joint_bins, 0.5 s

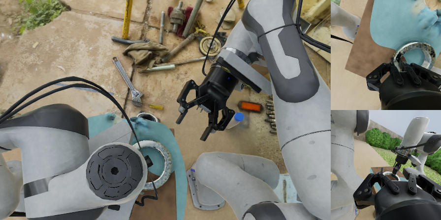R joints -7 -35 2 -143 50 37 29, 95 -186 507, -83 54 -12, 50 83 26, 71. L joints -58 -33 -25 -131 -15 99 71, -3 -34 378, -1 1 -100, 50 -86 -1, 23. Camera -7 -73 1016, 28 -10 -95, -2 -100 10

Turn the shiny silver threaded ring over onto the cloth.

128 128 128 128 128 128 128 204 128 128 128 129 128 127 128 1
